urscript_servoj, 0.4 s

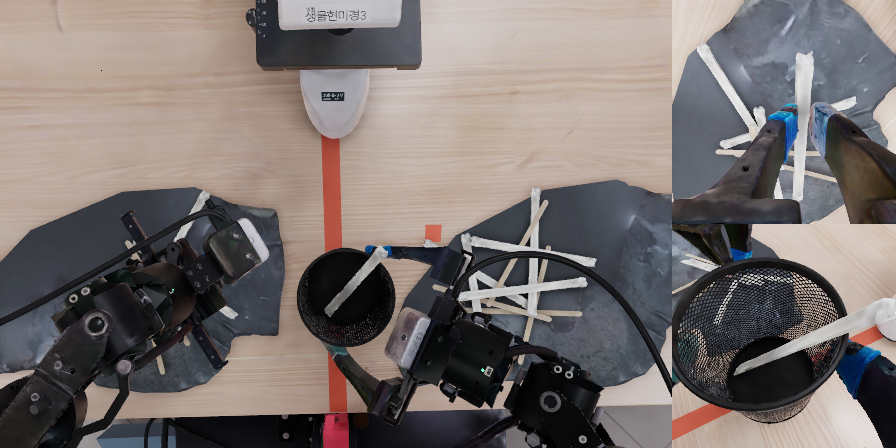R joints -5 35 -31 88 10 31 6, 234 -21 129, 41 82 -40, 89 -45 0, 87. L joints -24 -38 50 88 -36 -22 63, 258 128 68, 12 -18 -98, -86 -51 -1, 8. Camera 299 -10 706, 1 0 -100, -4 -100 0
servoj([-0.0843, 0.6025, -0.5473, 1.5411, 0.1795, 0.5488, 0.0964]) # right
rq_move(16) # right
servoj([-0.4152, -0.6596, 0.8662, 1.5285, -0.6280, -0.3909, 1.1049]) # left
rq_move(233) # left

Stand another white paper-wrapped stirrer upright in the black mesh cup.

rq_move(129) # right
servoj([-0.3657, -0.7482, 0.8038, 1.6740, -0.6839, -0.3516, 1.0814]) # left
rq_move(244) # left
